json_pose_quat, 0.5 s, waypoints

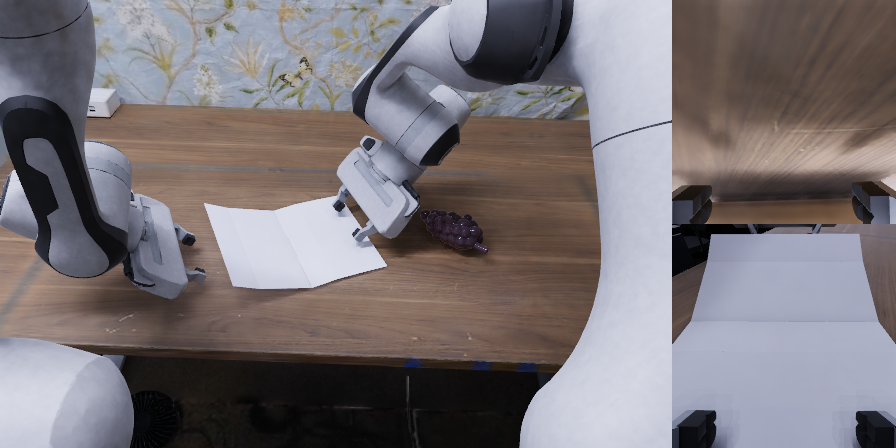R 572 -30 31, -28 62 -74, 91 40 -1, 78. L 455 231 39, 30 -70 -65, 92 39 0, 78. Camera -150 -2 641, 76 0 -65, 1 -100 2
{"right": {"position": [0.572, -0.030, 0.031], "rotation": [0.307, -0.510, -0.780, -0.194], "gripper": 0.078}, "left": {"position": [0.455, 0.231, 0.039], "rotation": [0.350, 0.502, 0.757, -0.229], "gripper": 0.078}}

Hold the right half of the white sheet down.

{"right": {"position": [0.573, -0.030, 0.025], "rotation": [0.308, -0.510, -0.779, -0.198]}, "left": {"position": [0.456, 0.231, 0.037], "rotation": [0.352, 0.499, 0.758, -0.230]}}
